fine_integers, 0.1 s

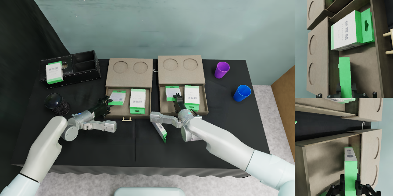R 558 -92 78, 80 20 -57, 57 2 82, 17. L 524 218 72, 70 -48 -53, -61 -1 -79, 17. Camera 150 4 916, 44 4 -90, 5 -100 -2
55839,-9198,7770,15805,17932,10373,1675,52432,21837,7246,-15620,19830,-13354,1705

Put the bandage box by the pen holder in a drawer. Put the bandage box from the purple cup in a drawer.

56019,-8840,7247,15828,18033,10421,1104,53082,21743,7435,-15512,19779,-13432,1078
